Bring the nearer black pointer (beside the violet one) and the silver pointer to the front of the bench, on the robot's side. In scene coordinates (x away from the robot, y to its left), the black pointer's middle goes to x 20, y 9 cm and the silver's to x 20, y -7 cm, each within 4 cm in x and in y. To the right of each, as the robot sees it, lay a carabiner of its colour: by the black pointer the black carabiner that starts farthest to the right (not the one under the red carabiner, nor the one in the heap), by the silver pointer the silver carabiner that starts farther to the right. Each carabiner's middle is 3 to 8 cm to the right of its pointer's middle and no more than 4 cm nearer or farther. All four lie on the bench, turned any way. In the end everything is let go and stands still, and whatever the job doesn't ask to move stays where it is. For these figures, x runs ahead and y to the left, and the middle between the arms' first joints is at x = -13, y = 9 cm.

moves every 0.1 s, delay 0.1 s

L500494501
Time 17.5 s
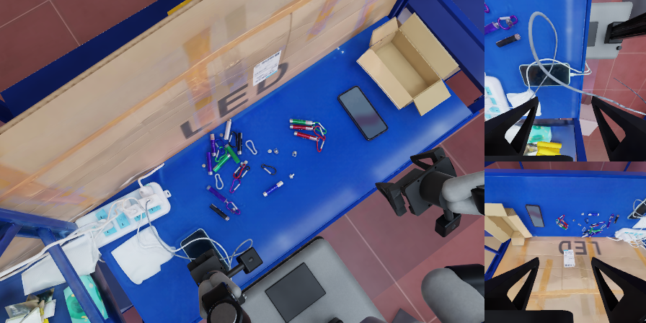C577 R577695289468584544419500441089e660689244 L487745234500600502556502417089e471658158

L500489502
L500481511500505499494
L500476519501510498494e503481506
L498480528502516498490e502484512
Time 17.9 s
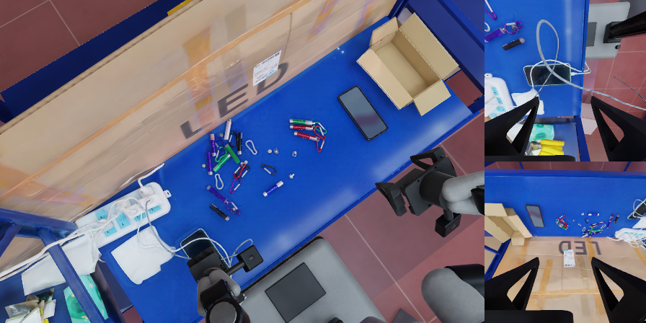C577 R577695289468584544419500441089e660689244 L487740237501600502552502415085e472656159

L498487533501519498493
L501497534500520497490
L500501536501520496493
L501508534500520496490
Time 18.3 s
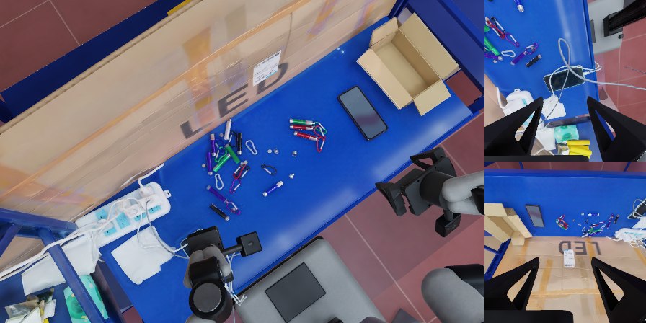C577 R577695289468584544419500441089e660689244 L485735250505600503528502404072e471654165

L501513532500520496493
L503519529499520496490
L503520529499520496493
L504524526499520496490
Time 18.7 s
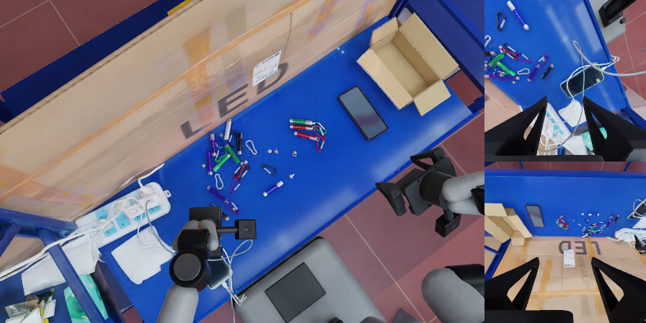C577 R577695289468584544419500441089e660689244 L484740263510600501500501400058e470661175

L504526525499520496493
L504530521498520496490
L504529518498518496493
L506519511498512497500
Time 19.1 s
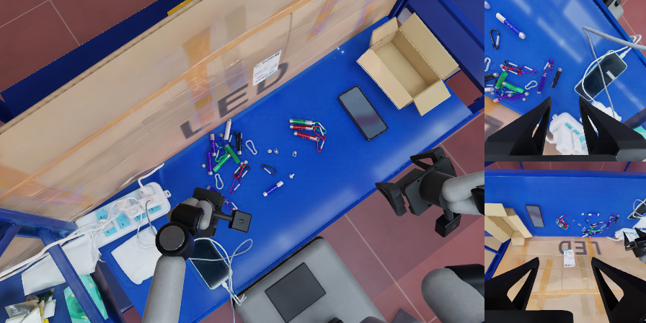C577 R577695289468584544419500441089e660689244 L483750272514599497472501404044e470672187

L505516508499509498493
L503516508499510498493
L501515508499509498500
L504515504499508498500
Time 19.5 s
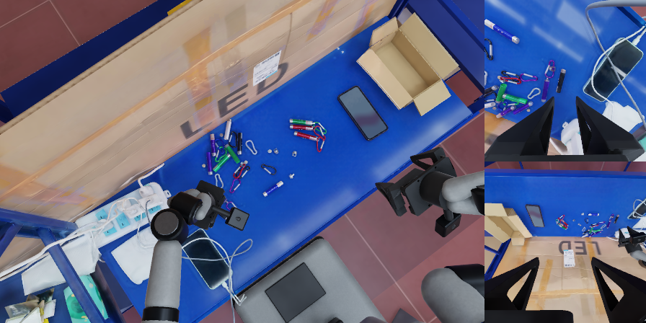C577 R577695289468584544419500441089e660689244 L483756276516599493459500409036e473678194

L505511504499506498500e506504513
L503508504499505499500e505501512
L503507503500505499500
L504505505501505499500
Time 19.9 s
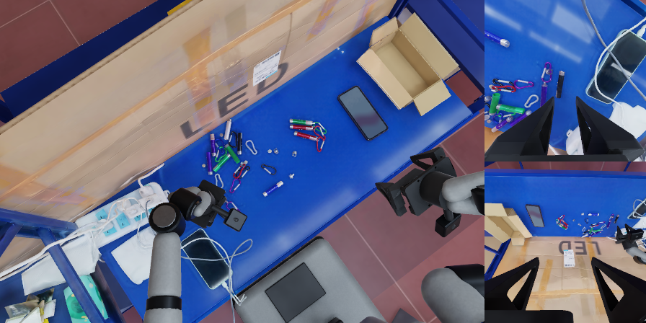C577 R577695289468584544419500441089e660689244 L483761276516598489451498413036e475680199

L503506504500504499500
L502505504500504499500
L504506502500504499500
L504505502
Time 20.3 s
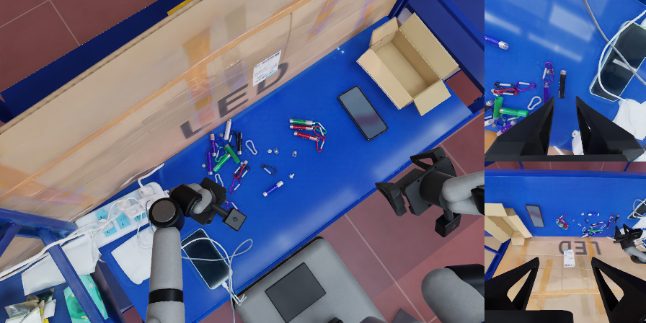C577 R577695289468584544419500441089e660689244 L483762277516598488446499416036e476681202

L503503501
L502501501
hold
hold
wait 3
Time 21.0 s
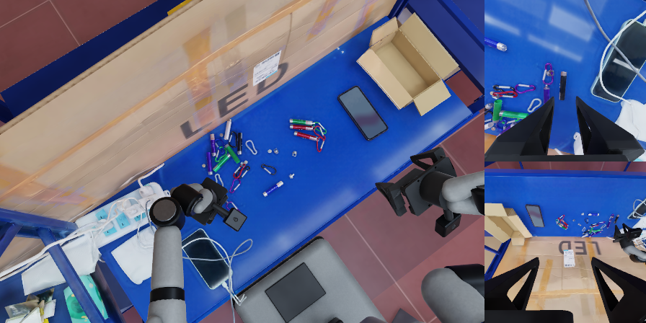C577 R577695289468584544419500441089e660689244 L484763277516598488445499417036e477682202

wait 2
L501502501500500499491
L501504501500500499491
L501506500
L500506499
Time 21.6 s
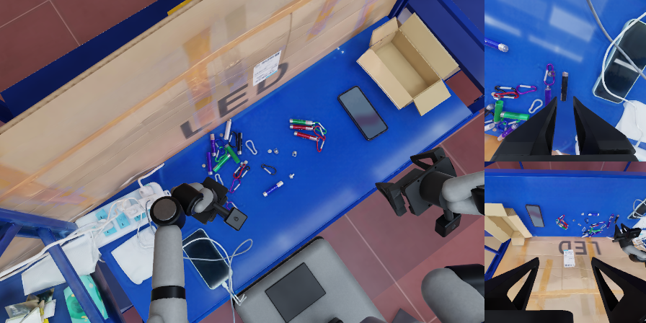C577 R577695289468584544419500441089e660689244 L484764278517598488445499417026e477683203

L501505500
L501505501
L501506501
L501505500
